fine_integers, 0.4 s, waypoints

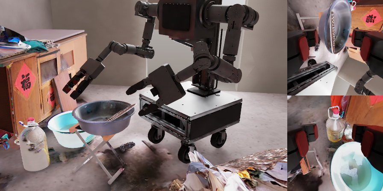R 716 -418 461, 76 -3 -65, -1 -100 3, 106. L 568 146 540, 24 -78 -58, 19 -55 82, 106. Base. Camera 1348 1253 1071, -56 -75 -34, -80 60 0
71561,-41752,46077,28210,123,13022,10600,56763,14579,53971,21640,3470,1647,10600,0,0,0

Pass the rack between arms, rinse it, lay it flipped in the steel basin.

71553,-41757,46064,28214,119,13012,10600,56447,11282,55169,21028,3515,1301,10600,-3,0,-3
